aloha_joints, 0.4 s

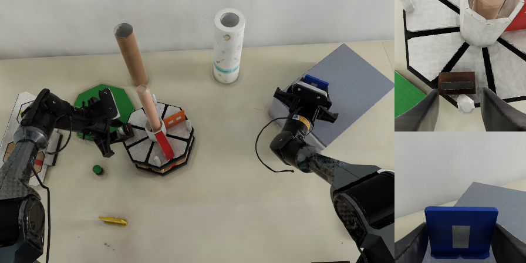R joints 23 115 -55 66 -57 -32, 480 -298 157, 83 -51 -21, -52 -85 0, 61. L joints 4 110 -77 -35 60 94, 397 223 124, 15 -48 -87, -95 -32 1, 40. Camera 70 22 865, 39 0 -92, -5 -100 -2
[0.069, 1.920, -1.345, -0.617, 1.048, 1.638, 0.40, 0.407, 2.000, -0.960, 1.145, -1.000, -0.550, 0.61]

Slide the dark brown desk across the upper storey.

[0.139, 1.816, -1.392, -0.577, 1.162, 1.600, 0.39, 0.407, 2.000, -0.960, 1.145, -1.000, -0.550, 0.20]
